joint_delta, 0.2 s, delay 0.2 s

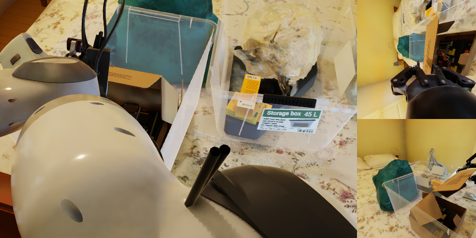R joints 18 -34 46 -150 -54 147 12, 314 397 385, 87 7 -49, -49 -7 -87, 36. Camera -208 9 936, 62 23 -75, 36 -93 0

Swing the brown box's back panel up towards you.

R499507501500500510506524
